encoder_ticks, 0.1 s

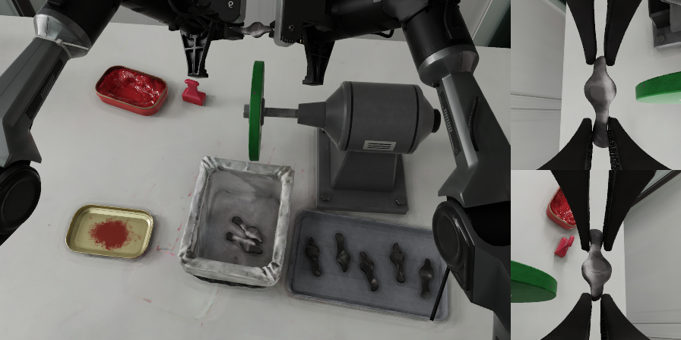R joints 17 132 -137 38 63 -95, 530 -17 250, 40 67 -62, 83 2 55, 6. L joints -19 126 -129 -26 60 84, 532 49 244, 47 -51 -72, -85 -3 -53, 11. Camera 1 -38 724, 53 6 -85, 10 -99 0
2241,3551,492,2475,2762,970,6,1832,3484,578,1749,2728,2999,11

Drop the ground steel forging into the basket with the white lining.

2236,3568,507,2473,2744,944,0,1829,3503,603,1735,2689,3018,0
